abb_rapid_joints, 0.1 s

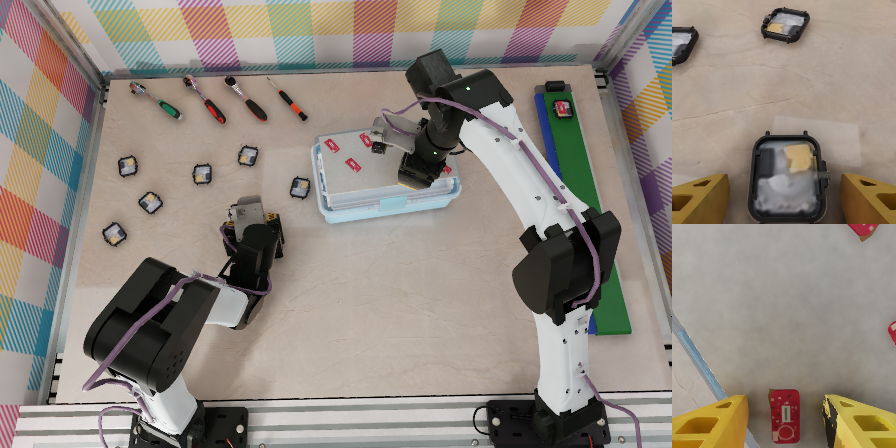R joints 24 130 128 -78 -11 -47, 426 -91 137, 7 23 -97, 95 -32 -1, 38. L joints -25 108 29 45 -28 -18, 382 211 13, 85 12 -51, 13 -99 -1, 55. Camera 28 38 902, 36 1 -93, -2 -100 -2
T_ROB_R: MoveAbsJ [24.3,129.7,127.7,-78.1,-10.7,-47.0], vmax, fine, tool0;
T_ROB_R: g_MoveTo 37.7;
T_ROB_L: MoveAbsJ [-25.1,108.4,28.8,44.8,-28.4,-18.0], vmax, fine, tool0;
T_ROB_L: g_MoveTo 54.9;

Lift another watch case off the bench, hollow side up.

T_ROB_R: MoveAbsJ [24.3,129.1,129.6,-79.5,-10.5,-47.5], vmax, fine, tool0;
T_ROB_R: g_MoveTo 37.1;
T_ROB_L: g_MoveTo 56.1;
